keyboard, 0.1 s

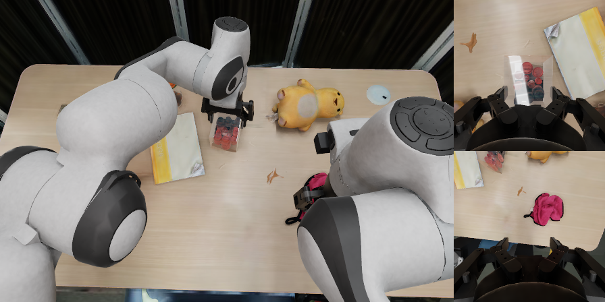R 184 594 135, 0 100 0, 99 0 10, 85. L -10 842 433, -4 98 -21, -98 0 20, 85. Camera 904, -1 93 38, 100 1 0

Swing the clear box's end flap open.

L> x4
